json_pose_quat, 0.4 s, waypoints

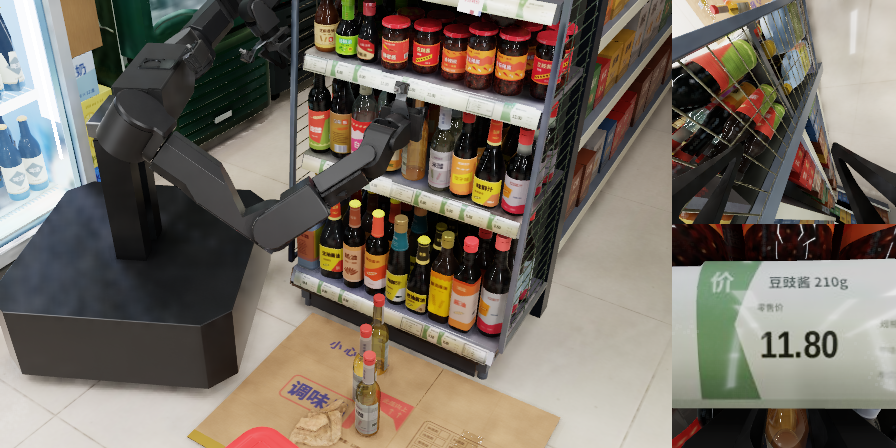R 606 38 669, 45 89 1, 89 -45 0, 34. L 264 296 662, 55 -1 -83, -58 72 -39, 99. Camera 582 -1615 1467, -8 82 -56, 99 10 0
{"right": {"position": [0.606, 0.038, 0.669], "rotation": [0.373, -0.600, -0.367, -0.605], "gripper": 0.034}, "left": {"position": [0.264, 0.296, 0.662], "rotation": [0.265, -0.358, 0.888, -0.113], "gripper": 0.099}}

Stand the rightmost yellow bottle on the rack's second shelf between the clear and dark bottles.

{"right": {"position": [0.607, 0.038, 0.661], "rotation": [0.370, -0.605, -0.366, -0.603], "gripper": 0.000}}
